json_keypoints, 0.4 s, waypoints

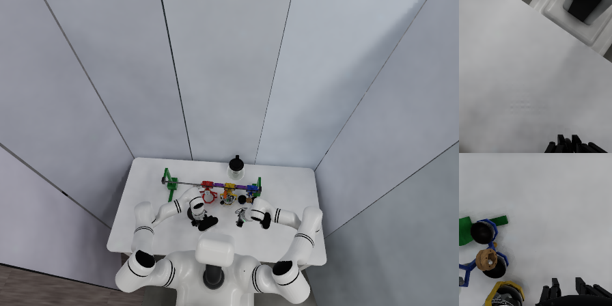R 320 -95 110, 19 20 -96, -96 23 -14, 26. L 296 109 69, -2 0 -100, -56 83 2, 8. Camera -103 -35 1409, 54 1 -84, 6 -100 3
{"right": {"points": [297.5, -119.1, 225.0, 342.8, -100.5, 113.0, 298.2, -89.8, 106.3]}, "left": {"points": [298.6, 108.5, 188.6, 287.8, 120.8, 68.9, 303.8, 97.3, 68.4]}}

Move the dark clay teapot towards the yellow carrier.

{"right": {"points": [304.6, -101.3, 230.9, 332.5, -87.8, 112.7, 288.2, -75.0, 112.7]}, "left": {"points": [295.9, 97.5, 189.3, 286.4, 113.5, 70.3, 292.1, 94.4, 69.0]}}
